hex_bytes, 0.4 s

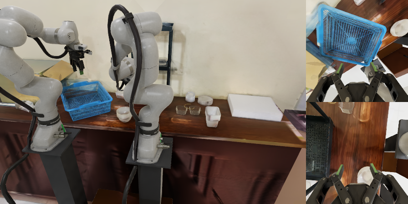R -107 661 1220, 35 94 0, 0 0 -100, 91. L -531 497 1309, 0 100 0, 73 0 -68, 90. Camera 799, 0 49 87, 100 0 0

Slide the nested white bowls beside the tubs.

3499A165A8DAA57655016800800800800800800002
